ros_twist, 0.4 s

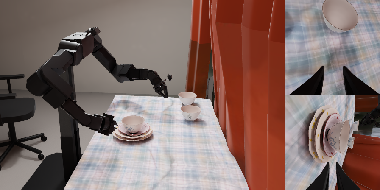R 275 -360 118, 40 78 -48, 24 42 88, 12. L 522 114 121, 56 -38 -74, -24 -92 30, 34. Camera 566 -1766 813, -10 93 -34, 99 10 0

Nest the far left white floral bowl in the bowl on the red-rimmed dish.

right_twist: {linear: {x: 0.000, y: 0.000, z: 0.000}, angular: {x: 0.00, y: 0.00, z: 0.00}}
right_gripper: {position: 0.012}
left_twist: {linear: {x: 0.112, y: 0.239, z: -0.008}, angular: {x: -0.02, y: 0.00, z: 0.43}}
left_gripper: {position: 0.034}
